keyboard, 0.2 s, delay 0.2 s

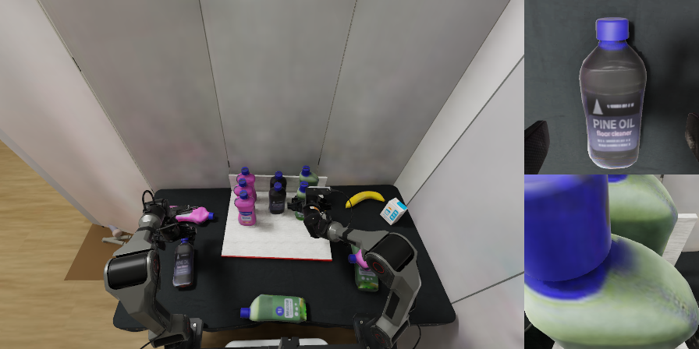R 167 825 570, 4 54 84, 100 -2 -4, 80. L -328 861 396, 3 100 -6, 99 -2 17, 99. Camera 975, -1 76 65, 100 2 0

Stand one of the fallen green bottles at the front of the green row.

R> a1 x41 L> d1
